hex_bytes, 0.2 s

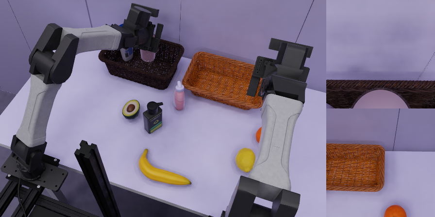R 283 695 548, 24 65 72, 95 0 -32, 74. L -64 862 920, 27 57 77, 94 3 -35, 66. Camera 982, 0 81 59, 100 1 0

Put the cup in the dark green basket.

8008008008008008000007037F187E7F581E800A89
